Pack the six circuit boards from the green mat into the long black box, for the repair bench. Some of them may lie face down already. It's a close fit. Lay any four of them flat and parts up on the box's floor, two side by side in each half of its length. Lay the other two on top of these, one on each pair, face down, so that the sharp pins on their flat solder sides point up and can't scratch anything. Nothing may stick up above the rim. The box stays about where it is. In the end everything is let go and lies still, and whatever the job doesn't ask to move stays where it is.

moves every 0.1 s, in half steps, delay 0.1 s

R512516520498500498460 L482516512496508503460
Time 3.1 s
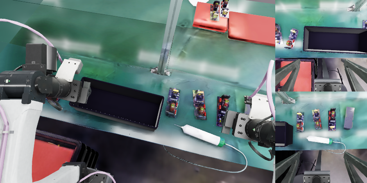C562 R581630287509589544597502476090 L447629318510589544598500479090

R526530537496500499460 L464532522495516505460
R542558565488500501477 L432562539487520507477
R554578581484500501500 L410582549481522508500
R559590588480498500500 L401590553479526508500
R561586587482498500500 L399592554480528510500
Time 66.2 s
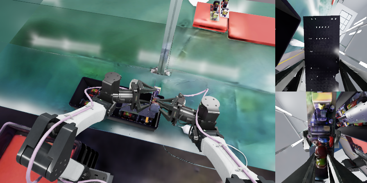C562 R518649313411513544488587451021 L518655324598520509513413548062

L500500498500500500460
L500500498500500500460
L500500500500500500460
R500500500498500500518 L500500498
R500500500500500500518
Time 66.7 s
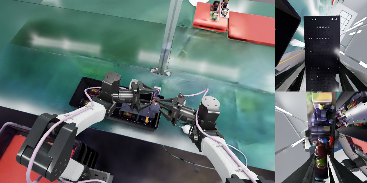C562 R518649313411513544488587451022 L518655324598520509513413548062

R500500500500500500516
hold
R500504500 L500496498
R498504500 L500496498
R514510491494500499500 L482500492498502500490
R529514482489500498500 L467504487496504503490
R543528479480508490500 L441512482491500514490
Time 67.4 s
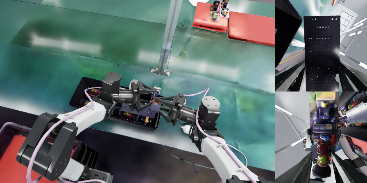C562 R520649313411513544489587452038 L517657324597522509514415550062

R550538477470516482500 L417514483489494525490
R539556482458524466500 L405512485488484541490
R531568491451534453500 L404514491485480556490
R526576488448534439500 L404514502485474566490
R526582478445530432500 L401520504483470573490
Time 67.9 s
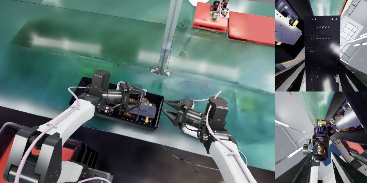C562 R527654311424537553496579439038 L502658325588544518527424559062

R532580469445524424500 L394528500479468576490
R538576459448520419500 L391528498478466578490
R544568448450512417500 L388524501478466578490
R551564440451508414500 L386520501480464578490
R558554437453502412500 L384524502478464578490
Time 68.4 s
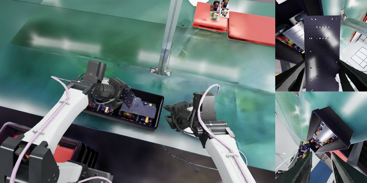C562 R529661307454576546522559423038 L485660330555578528542445572062

R562552434453498412500 L384532500474462579490
R565542431455494411500 L383534498472460579490
R567532431457490411500 L383528498472458579490
R566520435462486414500 L387520495474458579490
R563510440464484418500 L389514495476460579490
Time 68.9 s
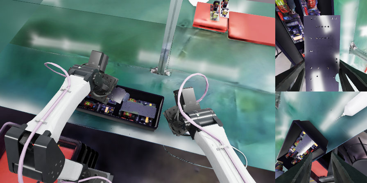C562 R535665300493596528549527417038 L468664335511596525541473587062

R551508452472486434500 L392514492475462577490
R539504463477490450500 L394512492475464575490
R533504473483496467500 L416508491480472559490
R528504480487500476500 L436504489483480546490
R523504483488500482500 L453496479486488532490
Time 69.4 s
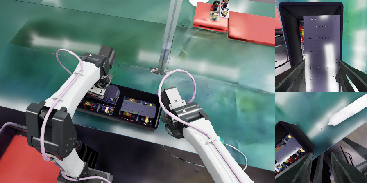C562 R538665296514597521560509420038 L455669339475596515529493595062

R519504484489500486500 L464490477488494523490
R517504484489502486500 L472488475490496519490
R514504487492502489500 L475490477491498516490
R508502490494502493500 L475490479491498516490
R505500493 L477492478491500516490
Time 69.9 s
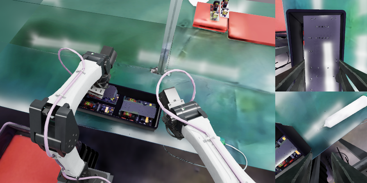C562 R540666294520596517560502420038 L454668339471595513527495596062

L479492480491500514490
L487494484492500510490
L492498489495500505490
L496502493
L499504496
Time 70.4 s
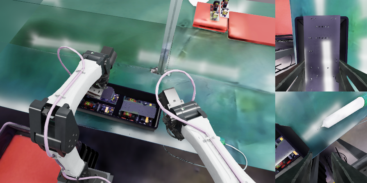C562 R541666294521596516560500420038 L451667337465593510527499596062

L502504498
L502504498
L502504498
L502504498
L500504498
L500504498
L500504498
L500504498
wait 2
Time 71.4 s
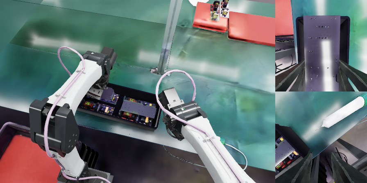C562 R541666294521596516559501420038 L451667336465593509527500596062

hold
hold
L504518509506500499490
L506534517509500496490
L506562517509500496490
L504576520509498496490
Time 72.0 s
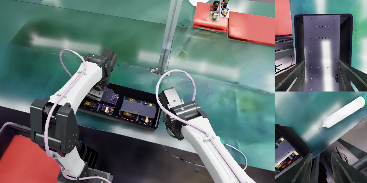C562 R541666294521596517559501420038 L451673336465593510527500596062

L504582518507498496490
L503582516506498499490
L505566513506500499490
L504550511506500499490
L502532512505498497490
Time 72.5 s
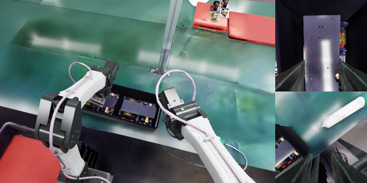C562 R541666294521596517559501420038 L451688335465593509527501596062

L502524512
L502520508
L501518504
L500512502
L500508502
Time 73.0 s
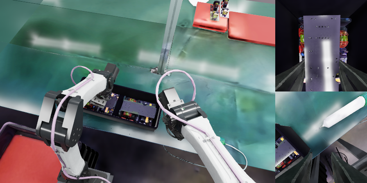C562 R541666294521596517559501420038 L451691336465593511527498596062

L502504502
L502504502
L502504500
L500504500
hold
hold
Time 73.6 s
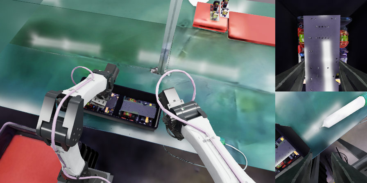C562 R541666294521596517559501420038 L451692336466593511527498596062

hold
L502500500498500500514
L500500500498500500511
L500500500498500502510
hold
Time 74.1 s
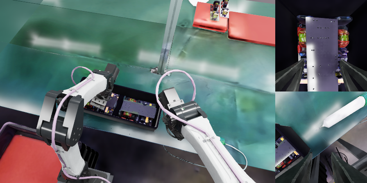C562 R541666294521596517559501420038 L451692336466593511526498596073

hold
hold
L497484496498500502500
L496472491496502503500
L491446488495502503500
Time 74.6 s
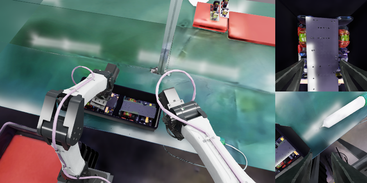C562 R541666294521596517559501420038 L451691336466593510526500597073

L487422486
L470398482498504500500
L454384475
L432382469
L424390467502504500500
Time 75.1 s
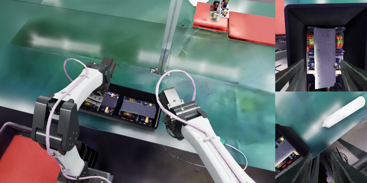C562 R541666294521596517559501420038 L446676334465593509526500597073

L437418472502504502512
L454438477502504502512
L477460488502506500507
L489472494502506500500
L493478497504506499500
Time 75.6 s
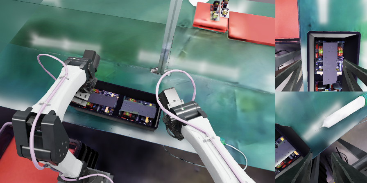C562 R541666294521596517559501420038 L437667331465593508525501597084

L496478499506504499500
L496478499506504499500
L496478499506504499500
L498482498506502499500
L500488500
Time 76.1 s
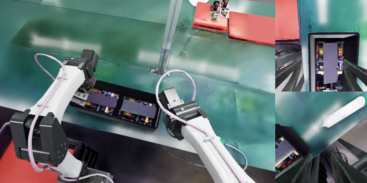C562 R541666294521596517559501420038 L437665331465593510527499596084

hold
hold
hold
hold
hold
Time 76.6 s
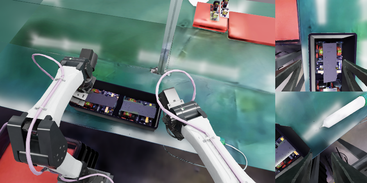C562 R541666294521596517559501420038 L437664331465593511527498596084

hold
hold
hold
hold
hold
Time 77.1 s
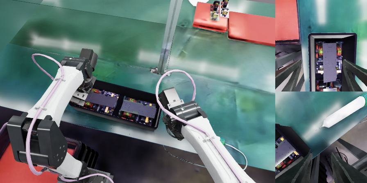C562 R541666294521596517559501420038 L437664331465593511527498596084

hold
hold
hold
hold
hold
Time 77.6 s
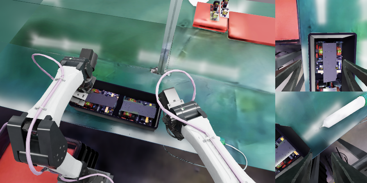C562 R541666294521596517559501420038 L437664331466593511527498596084

done
